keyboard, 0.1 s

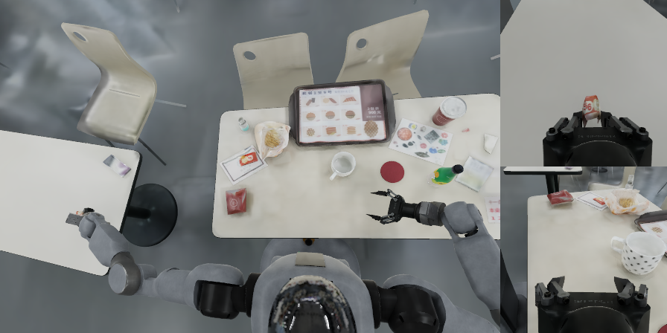R 234 1199 121, -75 62 23, 30 0 95, 79. L -1031 1283 103, -72 66 21, 30 2 95, 29. Camera 1314, -17 96 23, 98 18 0

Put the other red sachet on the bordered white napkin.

L> d4 r11 s3 x1
